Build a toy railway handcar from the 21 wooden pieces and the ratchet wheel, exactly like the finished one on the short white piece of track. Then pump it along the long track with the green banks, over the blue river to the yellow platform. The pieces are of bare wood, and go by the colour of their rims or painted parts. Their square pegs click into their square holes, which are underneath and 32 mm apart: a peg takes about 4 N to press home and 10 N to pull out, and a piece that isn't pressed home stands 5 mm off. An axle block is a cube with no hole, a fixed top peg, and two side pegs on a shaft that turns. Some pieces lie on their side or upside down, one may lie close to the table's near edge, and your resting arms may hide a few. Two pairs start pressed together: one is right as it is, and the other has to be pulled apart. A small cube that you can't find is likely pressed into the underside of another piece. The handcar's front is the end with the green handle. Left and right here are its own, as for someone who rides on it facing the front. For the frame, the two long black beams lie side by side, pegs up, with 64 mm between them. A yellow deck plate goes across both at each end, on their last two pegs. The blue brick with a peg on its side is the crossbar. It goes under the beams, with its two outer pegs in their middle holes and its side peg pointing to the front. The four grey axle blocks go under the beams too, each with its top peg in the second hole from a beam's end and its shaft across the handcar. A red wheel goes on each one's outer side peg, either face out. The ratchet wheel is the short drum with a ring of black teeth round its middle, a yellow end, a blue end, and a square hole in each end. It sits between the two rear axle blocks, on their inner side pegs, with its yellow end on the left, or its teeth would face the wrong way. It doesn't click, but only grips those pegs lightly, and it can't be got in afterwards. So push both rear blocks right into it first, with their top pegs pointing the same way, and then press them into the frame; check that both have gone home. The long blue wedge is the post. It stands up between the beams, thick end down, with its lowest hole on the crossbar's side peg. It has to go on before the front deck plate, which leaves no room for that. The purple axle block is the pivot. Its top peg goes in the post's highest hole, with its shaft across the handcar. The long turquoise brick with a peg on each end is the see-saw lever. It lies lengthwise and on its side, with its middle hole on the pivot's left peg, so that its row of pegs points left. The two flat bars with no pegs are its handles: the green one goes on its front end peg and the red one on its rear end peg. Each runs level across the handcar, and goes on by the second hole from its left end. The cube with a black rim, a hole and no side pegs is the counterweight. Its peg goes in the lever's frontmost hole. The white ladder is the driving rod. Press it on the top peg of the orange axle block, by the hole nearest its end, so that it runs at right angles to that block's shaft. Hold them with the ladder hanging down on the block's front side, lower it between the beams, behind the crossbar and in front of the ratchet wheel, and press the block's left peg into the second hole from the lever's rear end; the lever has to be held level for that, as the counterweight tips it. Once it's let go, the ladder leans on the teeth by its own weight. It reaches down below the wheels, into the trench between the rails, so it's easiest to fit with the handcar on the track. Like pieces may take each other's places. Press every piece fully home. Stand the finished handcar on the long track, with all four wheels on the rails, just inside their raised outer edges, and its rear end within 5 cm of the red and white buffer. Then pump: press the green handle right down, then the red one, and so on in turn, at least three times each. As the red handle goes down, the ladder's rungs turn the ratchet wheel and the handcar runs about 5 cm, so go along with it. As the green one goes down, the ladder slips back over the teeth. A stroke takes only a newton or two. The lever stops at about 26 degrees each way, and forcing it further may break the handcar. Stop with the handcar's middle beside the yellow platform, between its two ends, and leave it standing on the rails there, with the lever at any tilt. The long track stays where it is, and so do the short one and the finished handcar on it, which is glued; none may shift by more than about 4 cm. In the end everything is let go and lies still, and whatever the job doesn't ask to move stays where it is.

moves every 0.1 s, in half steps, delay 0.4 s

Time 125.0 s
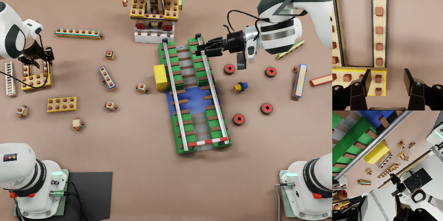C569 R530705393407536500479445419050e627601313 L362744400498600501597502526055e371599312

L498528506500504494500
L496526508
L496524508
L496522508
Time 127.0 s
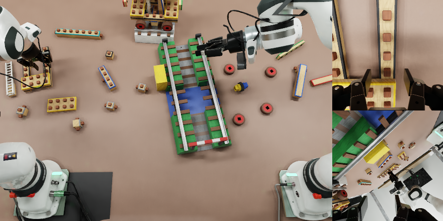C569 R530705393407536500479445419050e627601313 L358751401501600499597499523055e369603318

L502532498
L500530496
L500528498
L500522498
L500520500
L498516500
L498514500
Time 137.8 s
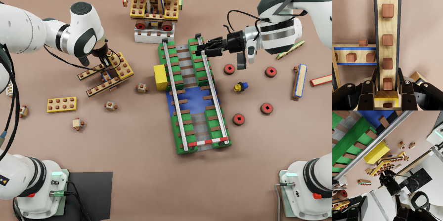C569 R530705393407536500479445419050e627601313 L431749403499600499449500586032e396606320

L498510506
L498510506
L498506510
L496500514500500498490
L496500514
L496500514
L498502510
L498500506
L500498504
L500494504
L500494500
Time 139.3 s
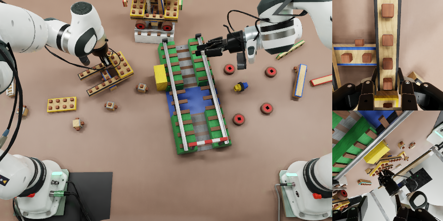C569 R530705393407536500479445419050e627601313 L431750405499600500448499585032e396607322

L502496498
L500496496
L502496496
L502496496
L502496496
L502496496
L502496496
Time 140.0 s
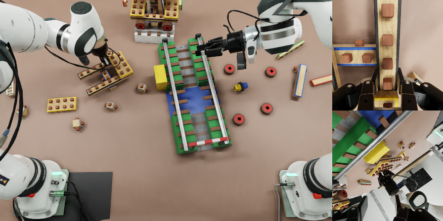C569 R530705393407536500479445419050e627601313 L431750405499600500449500586032e396607322

L502496496
L502496496
L502496496
L502496496
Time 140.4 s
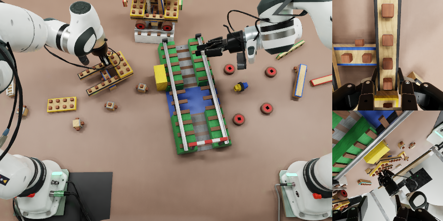C569 R530705393407536500479445419050e627601313 L431750405500600500449500586032e396607322

L500496496
L498496496
L498496498
L498496498
L498498496
L498502496
L494518488498500500490
L490530482496500502490
L488538476494500502490
L488544474492500504490
L486550470492500506490
L486548474492500506490
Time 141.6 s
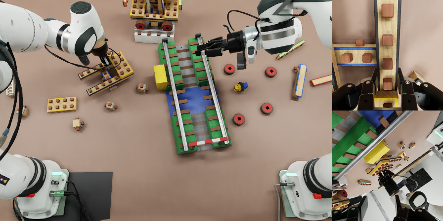C569 R530705393407536500479445419050e627601313 L431750404500600499449501586032e396607322

L488546476494500506490
L490542480496500504490
L490542480
L490542480498500502490
L490542480
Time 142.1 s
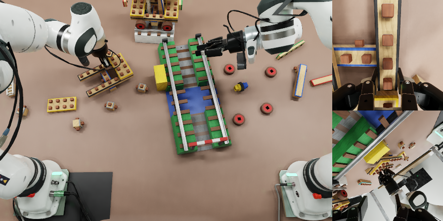C569 R530705393407536500479445419050e627601313 L431751403499600498448502586032e396608322

L490542480
L490542480496500502490
L490542480
L492532486498500502490
L496520494500500500490
L496520494
L496520494
L496520494
L496520494
L496520494
L496520494
L496520494
L496520494
L496520494
L496520494
L496520494
L496520494
L496520494
L498508496502500500490
L500496500506500498490
L496514490500500500490
L492528482496500500490
L490532478494500502490
L488538474492500506490
L486546468490500508490
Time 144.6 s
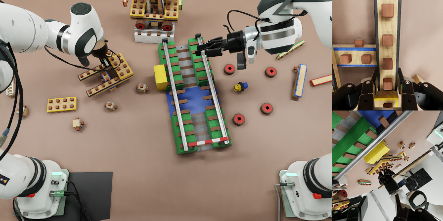C569 R530705393407536500479445419050e627601313 L431752403500600498448501586032e396608322

L486544468494500508490
L486542468496500508490
L486542468498500506490
L486542468500500504490
L486542468498500502490
L486542468496500500490
L486544468490500500490
L486546468488500500490
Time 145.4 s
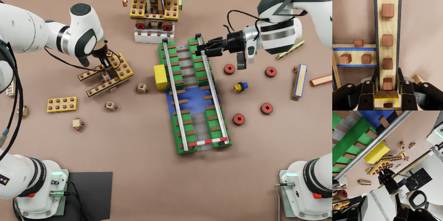C569 R530705393407536500479445419050e627601313 L431752403500600499448501586032e396607322

L486546470488500504490
L486546470488500508490
L486544470490500508490
L486544470490500508490
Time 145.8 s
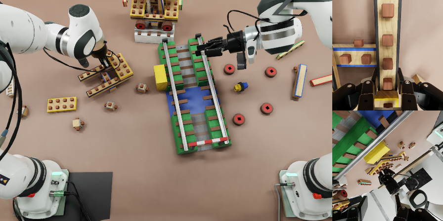C569 R530705393407536500479445419050e627601313 L431752403501600500448501586032e396607322

L490532478494500506490
L494518486496500506490
L494518486496500506490
L494518486496500506490
L494518486496500506490
L494518486496500506490
L494518486496500506490
L494518486496500506490
L494518486496500506490
L494518486496500506490
L494518486496500506490
L494518486496500506490
L494518486496500506490
L494518486496500506490
L494518486496500506490
L496506492502500504490
L500494500506500502490
L494514488502500506490
L492528480498500508490
L490534478498500510490
L488540472496500514490
L486546468496500518490
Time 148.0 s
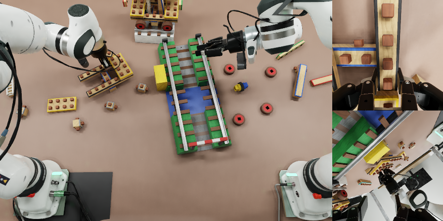C569 R530705393407536500479445419050e627601313 L431752403502600500448501586032e396607322

L486544468500500518490
L486542468504500514490
L486540468504500508490
L486538468504500502490e518502496
L484538466500498498490e512504500
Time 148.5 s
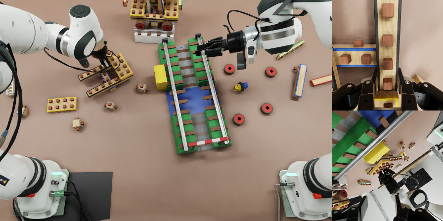C569 R530705393407536500479445419050e627601313 L431752403500600501448499586032e396607322

L484540466494498496490
L484542466488500498490
L484544466484500500490
L486544468484500506490
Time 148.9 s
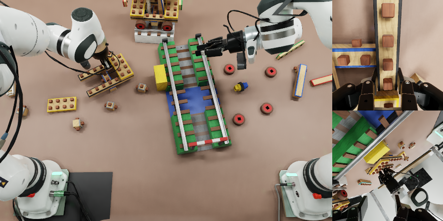C569 R530705393407536500479445419050e627601313 L431752403499600505448496586032e398607321

L486544468486500512490
L486544468488500512490
L488542470492500510490
L490530480492500508490
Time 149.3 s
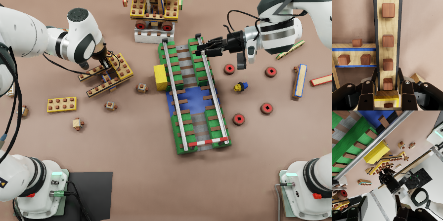C569 R530705393407536500479445419050e627601313 L431752403502600504448497585032e397606320

L494516488492500504490
L494516488492500504490
L494516488492500504490
L494516488492500504490
L494516488492500504490
L494516488492500504490
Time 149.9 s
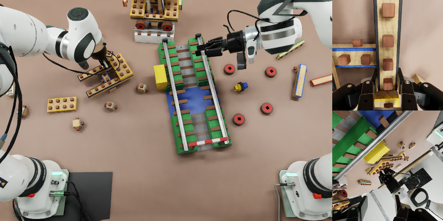C569 R530705393407536500479446419050e627601313 L430752403502600503448498585032e397606320

L496516490494500504490
L496516492494500504490
L496516492494500504490
L496516492494500504490
L496516492494500504490
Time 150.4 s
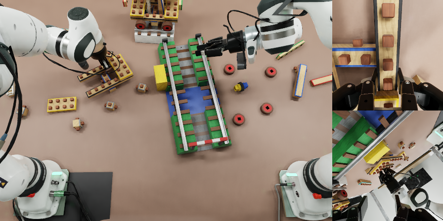C569 R530705393407536500479446419050e627601313 L430752402501600502448499585032e397606320

L496516492
L496516492
L496516492
L500508498490500512490
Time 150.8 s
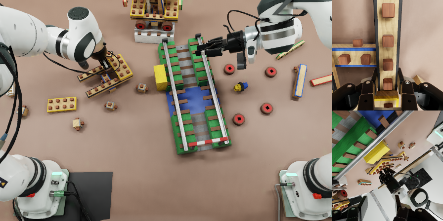C569 R530705393407536500479446419050e627601313 L430752402501600502448499585032e398607320

L506500504486500522490
L510502510482500532490
L514504520484500536490
L516504530490500532490
L512504536494500528490
L510502534498498520490e552536514
L510502534500498516490e548530508
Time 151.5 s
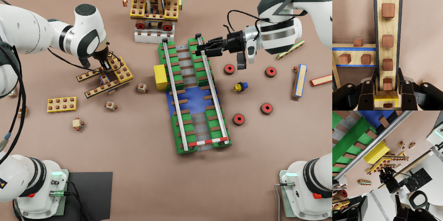C569 R530705393407536500479446419050e627601313 L430752399493599493449503586032e400608322

L508500534504498512490
L506500532506498508490
L506498532506498504490
L506498532506498502490
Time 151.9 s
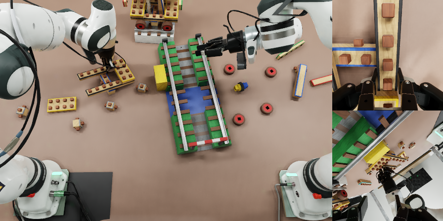C569 R530705393407536500479446419050e627601313 L431753400481597485449503586032e405612324

L506498532506498502490
L506498530506498500490
L506498528506498500490
L506498526506498500490
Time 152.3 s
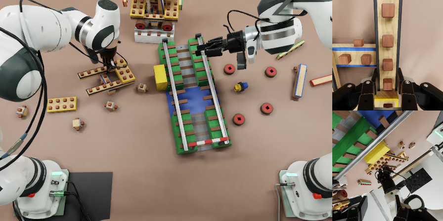C569 R530705393407536500479446419050e627601313 L432753400478596485449502586032e408614324

L506498526506498502490
L504498524506500502490
L504498516
L502498510
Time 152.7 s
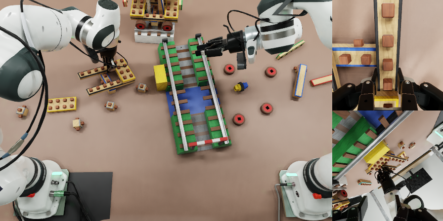C569 R530705393407536500479446419050e627601313 L432753400478596485449502586032e409614324

L502498506
L502498504
L502498504
L502498504
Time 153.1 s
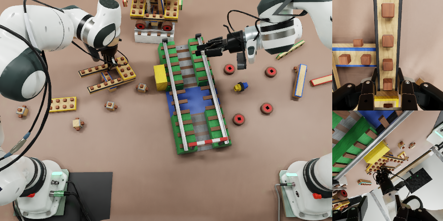C569 R530705393407536500479446419050e627601313 L432753403477596486448500586032e409615325

L502498504
hold
hold
hold
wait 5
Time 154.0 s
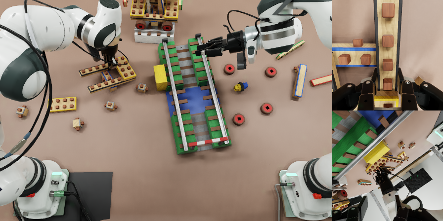C569 R530705393407536500479446419050e627601313 L432753404478597487448500586032e410615325

hold
L498498498500500500514
L498498498500500500509
L498498498500500498509
L498498496
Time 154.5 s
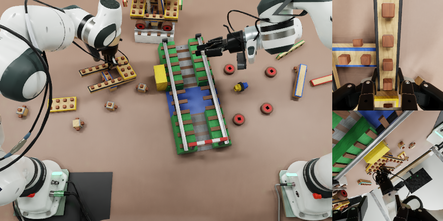C569 R530705393407536500479446419050e627601313 L433753404477597487448499586032e410615325

L496498492
L496498492
L496498492
L496498492
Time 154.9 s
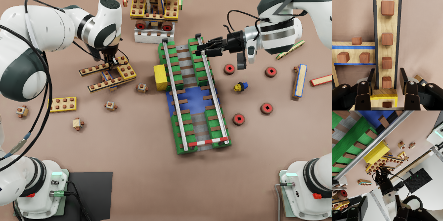C569 R530705393407536500479446419050e627601313 L433753405477597488448498586041e410615325

L496498492
L496498492
L496498492
L498498494
L502480496
L508462498496500500500
L512438500496506498500
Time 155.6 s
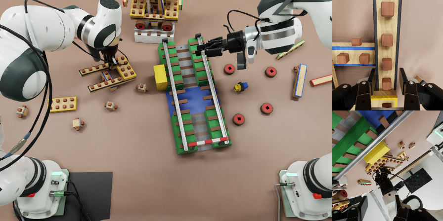C569 R530705393407536500479446419050e627601313 L432753404477597488448498585040e410615325

L518418502496510498500
L518404490490536494500
L514396476486562492500
L508414470482580490515
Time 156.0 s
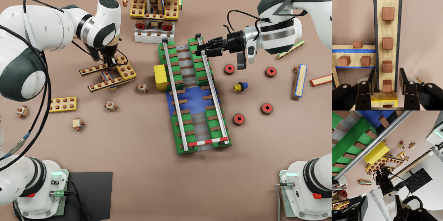C569 R530705393407536500479446419050e627601313 L432752404477596487448500586040e409615324

L502436466480590488515
L496462464478592488513
L492478466476594488500
L494488468476594488500
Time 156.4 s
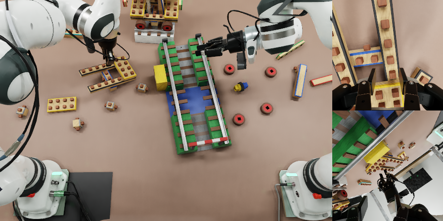C569 R530705393407536500479446419050e627601313 L434739402477596485466506594041e406610321

L496490470478596486500
L496490470478596486500
L496488470478596486500
L496488472478596486500
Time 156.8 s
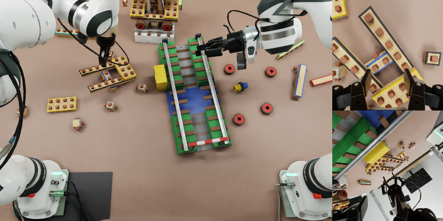C569 R530705393407536500479445419050e627601313 L434733397477596484514519597055e402606317

L496488472478594486500
L496490474478594486500
L496492474478594486500
L496492472478596486500
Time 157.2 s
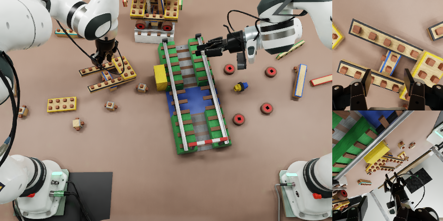C569 R530705393407536500479446419050e627601313 L434732393477596483560528575055e400604315

L496492472478596486500
L496492472476596486500
L494492472476594484500
L494492472476594484500
